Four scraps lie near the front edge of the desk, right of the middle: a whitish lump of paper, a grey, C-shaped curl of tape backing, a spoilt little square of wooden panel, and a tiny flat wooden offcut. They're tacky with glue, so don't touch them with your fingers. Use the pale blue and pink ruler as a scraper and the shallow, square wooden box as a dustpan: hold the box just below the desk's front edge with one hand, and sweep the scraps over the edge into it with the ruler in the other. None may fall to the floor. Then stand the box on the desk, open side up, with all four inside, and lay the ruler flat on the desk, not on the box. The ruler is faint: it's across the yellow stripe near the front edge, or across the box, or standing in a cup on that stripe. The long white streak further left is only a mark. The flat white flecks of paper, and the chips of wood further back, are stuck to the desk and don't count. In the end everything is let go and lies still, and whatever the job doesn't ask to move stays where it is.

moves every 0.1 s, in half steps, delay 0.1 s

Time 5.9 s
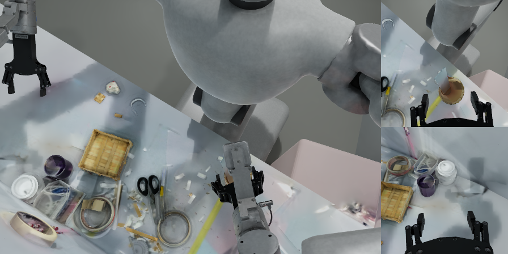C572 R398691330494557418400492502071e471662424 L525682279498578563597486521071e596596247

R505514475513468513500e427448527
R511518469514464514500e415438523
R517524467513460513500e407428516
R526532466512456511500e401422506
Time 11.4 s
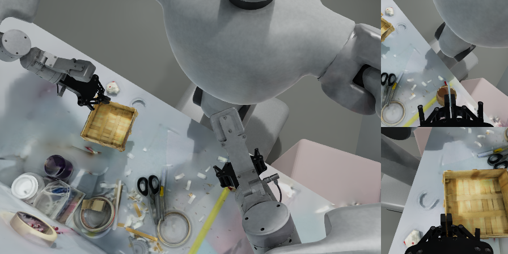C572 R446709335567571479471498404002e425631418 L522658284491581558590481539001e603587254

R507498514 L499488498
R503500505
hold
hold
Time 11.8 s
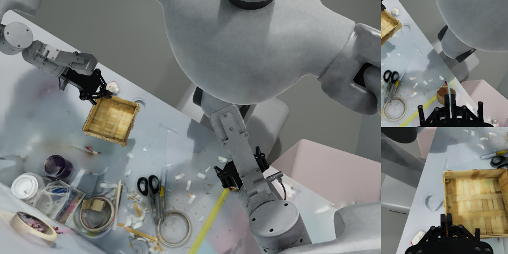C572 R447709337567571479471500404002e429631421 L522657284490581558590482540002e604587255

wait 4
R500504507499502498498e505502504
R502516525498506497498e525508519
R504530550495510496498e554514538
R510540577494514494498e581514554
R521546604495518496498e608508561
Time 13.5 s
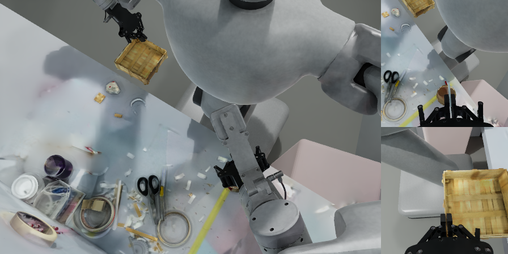C572 R467724393560571463447500415002e481625439 L522656284490581558590482540002e604587255

R503500505
hold
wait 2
L493502497501500502498e495500496
L472512494505500504498e474500486
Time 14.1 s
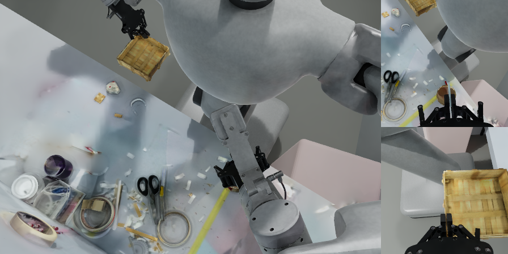C572 R468724393559571462447500415002e483624439 L522656284490581558590483540002e602587254

L444528492512500507499e444500470
L419544494516502509499e415506458
L395562500519500511499e390522450
L372578513524498515498e370542449
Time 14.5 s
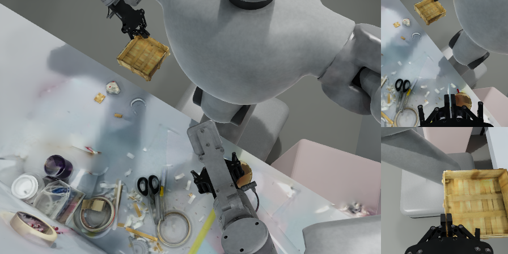C572 R467724394559571462447500415002e483624439 L505664283483574566591486538002e587590248

L356590533529498519498e356566454
L345596555533496521498e348590466
L340596580535492524498e350610484
L342586602538488528498e359624505
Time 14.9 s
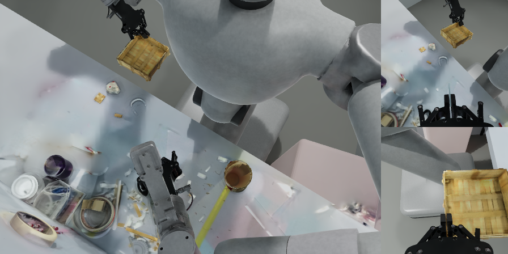C572 R467724394559571462447500415002e483624439 L471681293468552579591495540002e560605242

L351570618540486528499e373630526
L366550623539486527498e389628543
L386530617537484523498e409614555
L406514601532484519498e431592555
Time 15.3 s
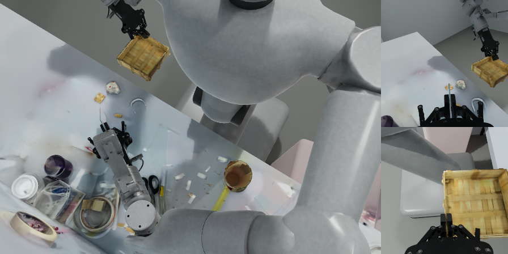C572 R467724394559571462447500415002e483624439 L442690316451521584586501550002e537627248

L434506578525488512498e451568549
L463502549516492506498e472542530
L486502519507496503499e490518514
L496502505
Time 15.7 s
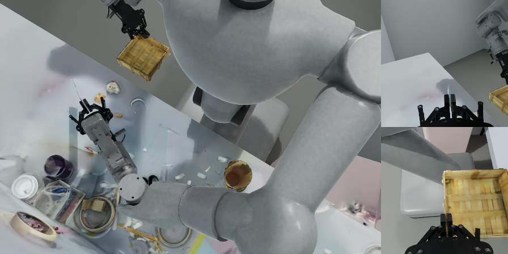C572 R467724394559571462447500415002e483624439 L433691326445507583583500556002e529638255

hold
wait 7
L502512499
L502524499
L503530501
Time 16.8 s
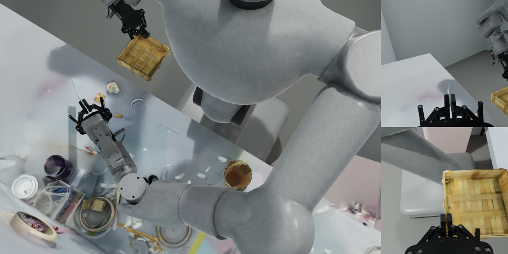C572 R467724394559571462447500415002e483624439 L433693326444507583583500556002e529641256

L503530501e513542508
L503530501e517546511
L497524495
L499526498
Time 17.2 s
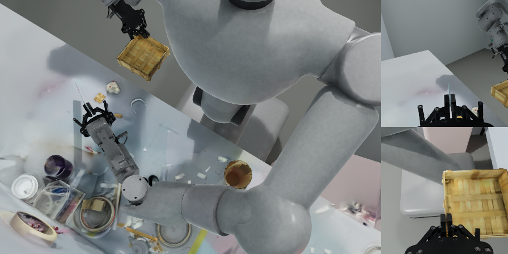C572 R467724394559571462447500415002e483624439 L433699326444507583583499556002e531647258

L500518500498502501498
L507518496e513526506
L508520487e521530503
L508518480
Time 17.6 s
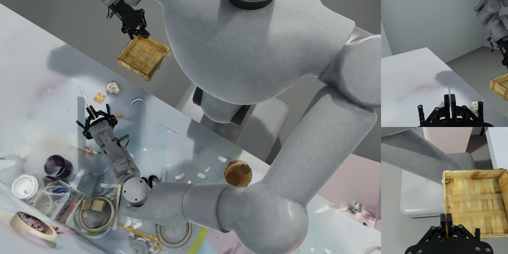C572 R467724394559571462447500415002e483624439 L434704325445508583584500555002e532651259

L506512487
L507514486495498496498
L511518483488500493498
L514524478484500491498
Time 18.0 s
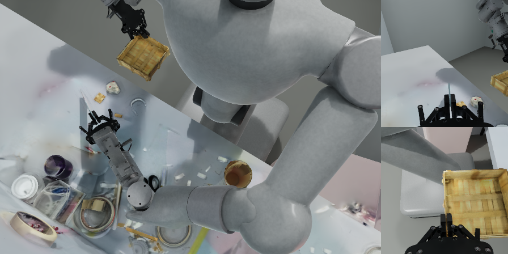C572 R467724394559571462447500415002e483624439 L436706323445511583583500556002e534653258

L514526478486500490498e519496485
L514526478486502490498e520500487
L509514484492500496498
L508516487488500493498
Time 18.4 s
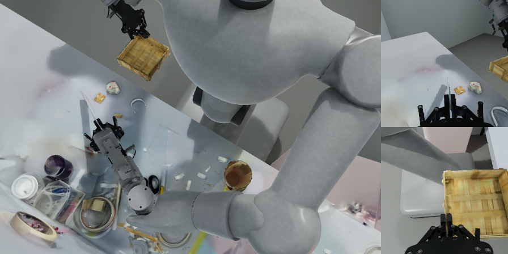C572 R467724394559571462447500415002e483624439 L438711319446521581583500555002e536650256

L509524484482500488498
L512530482479500487498
L512526485483500489498e508490490
L511528488483502489498e507496493
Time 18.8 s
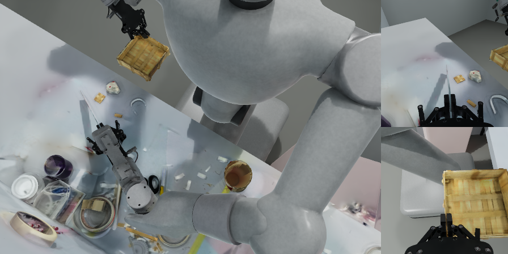C572 R467724394559571462447500415002e483624439 L439715317448535578583501556002e536647254

L508526490485500488498
L506526491483500489498
L508526490483502489498
L506524491484502491498
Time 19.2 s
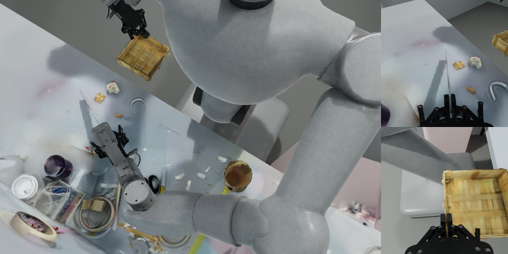C572 R467724394559571462447500415002e483624439 L440720315451546574583500556002e536645253

L506522494484500491498
L507520496487500492498e503504501
L506518494488502493498e506508501
L504516495493500493498
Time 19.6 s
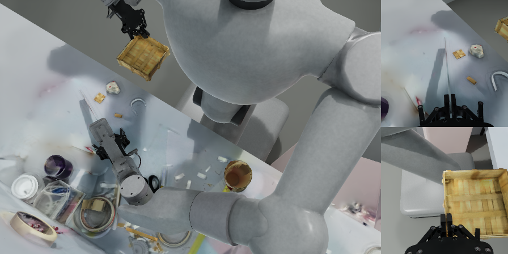C572 R467724394559571462447500415002e483624439 L441725314454556569583501556002e535644253

L505514497491500494498
L503512498492500496498
L504512495492502496498
L504512495492502496498e504510502
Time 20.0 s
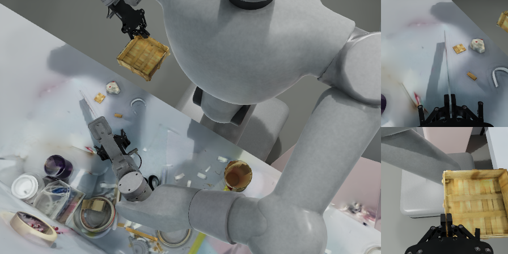C572 R467724394559571462447500415002e483624439 L441727314455560566583500556002e535644253

L504512495492500496498e506512501
L503508498497498495498
L502508496495500496498
L502510496493500497498
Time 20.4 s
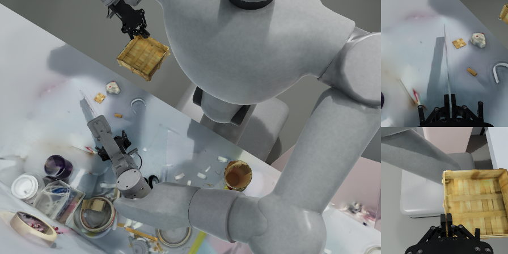C572 R467724394559571462447500415002e483624439 L442729313457564564583500556002e535645253

L501510494493502497498
L504510495492502496498e504510502
L504510495492500496498e507514503
L502508499498498497498
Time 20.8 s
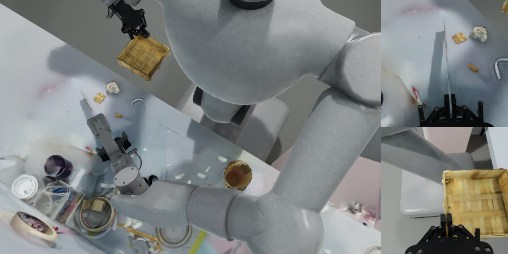C572 R467724394559571462447500415002e483624439 L442731313459568561583500555002e535646254

L502508496495500496498
L502510496495500496498
L502508496495500496498
L501506494
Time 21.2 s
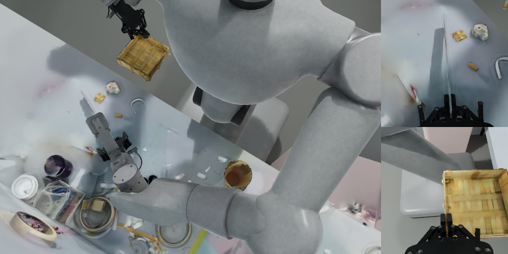C572 R467724394559571462447500415002e483624439 L443732313461570560583499556002e535647254

L501504494e506508501
L501502494e507508500
hold
hold
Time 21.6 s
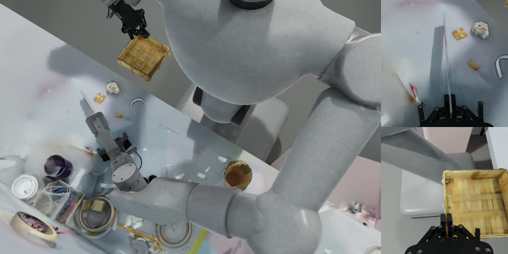C572 R467724394559571462447500415002e483624439 L443732312461571559583500555002e535647255

hold
hold
hold
hold
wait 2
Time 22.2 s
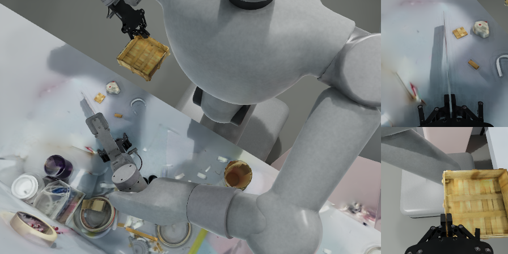C572 R467724394559571462447500415002e483624439 L443732312461571559583500556002e535647255

hold
L501502504
L500504507
L501506509
L501506509
L501508509
L501508509e507520507
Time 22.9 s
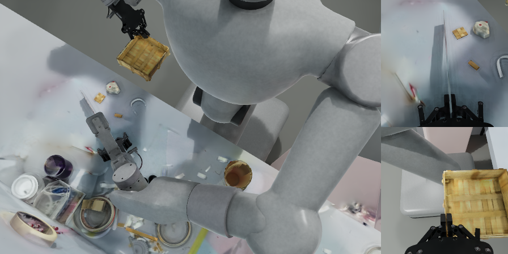C572 R467724394559571462447500415002e483624439 L442733313461571559583500556002e535649255

L501508509e509522506
L501506509
L501506504
L501508502
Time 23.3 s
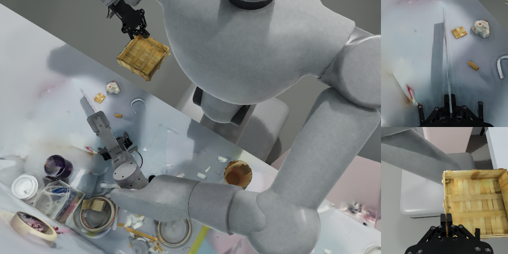C572 R467724394559571462447500415002e483624439 L443735314461571559583500556002e536651256

L501510502
L502510503
L502510503
L502512503e506518508
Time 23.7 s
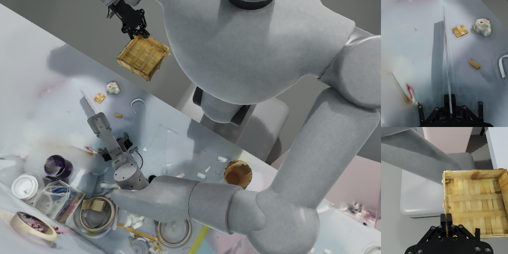C572 R467724394559571462447500415002e483624439 L442736313461571559583500556002e536652257

L503512505e507520510
L502508506
L499508503
L499510503
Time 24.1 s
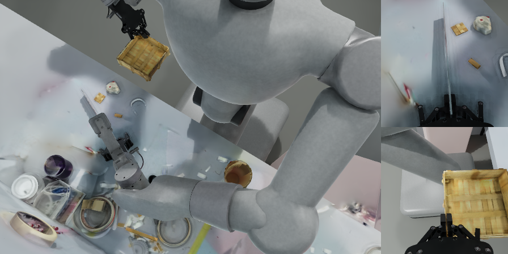C572 R467724394559571462447500415002e483624439 L443737314461571559583500556002e536654258

L501512502
L500500500
L500500500500500500498
hold
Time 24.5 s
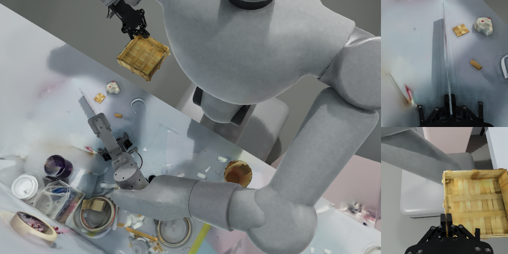C572 R467724394559571462447500415002e483624439 L442737314461570559583500556002e536655258

hold
hold
hold
L501502502500500500514
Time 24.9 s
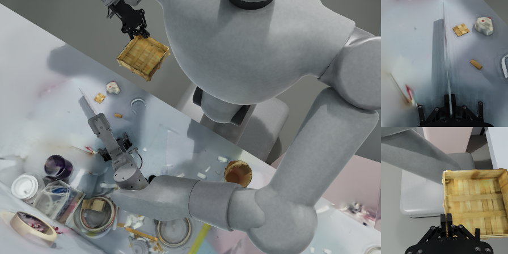C572 R467724394559571462447500415002e483624439 L442737314460570559583500556002e536655258

L501502502500500500507
hold
L504504502
L503502501
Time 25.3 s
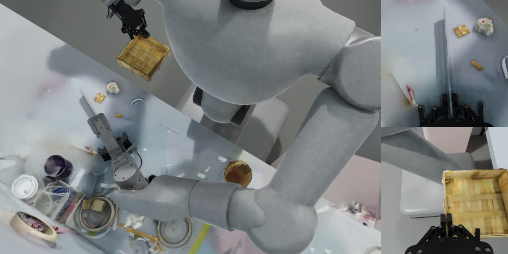C572 R467724394559571462447500415002e483624439 L442737314460570559583500556007e536655258

L503502501
L503502501500500500493
L503502501500500500493
hold
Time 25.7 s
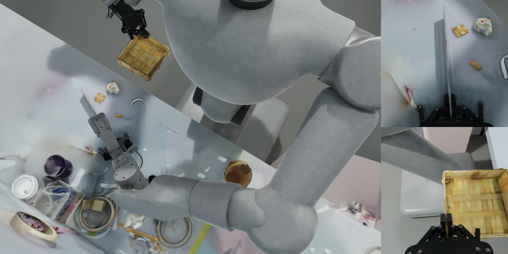C572 R467724394559571462447500415002e483625439 L442737314460570559583500556002e536655258

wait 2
R499512498 L506502501
R497524499 L509502503499502498498
R497528495e468504502 L513502506
R497516495e462488504 L509502503
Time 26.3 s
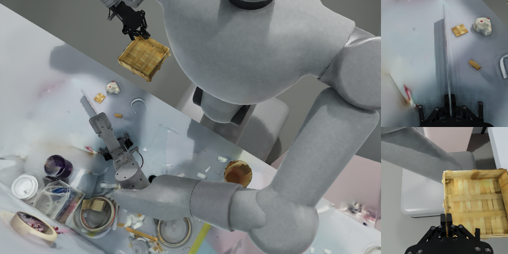C572 R467728393558571461446499416002e481626439 L443737315461570559583500555002e537655258

R502516503 L509502503499502498498
R501524504 L513502506497504499498
R498528497 L514502507e512510499
R497530495e476516499 L513502506499504498498e513512501
